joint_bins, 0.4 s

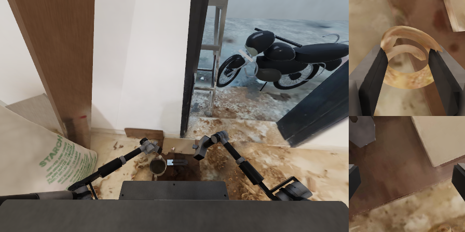R joints 119 -78 -125 -71 34 78 -39, 506 -162 140, 12 23 -97, 91 -42 1, 60. L joints -100 -92 139 -67 0 62 -25, 557 159 67, 23 -10 -97, -41 -91 0, 26. Torso joints 91. Base. Camera 145 1 1020, 63 0 -77, 0 -100 0

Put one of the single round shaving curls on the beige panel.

128 128 128 128 128 128 128 186 103 94 135 187 127 108 136 0 128 128 128 128
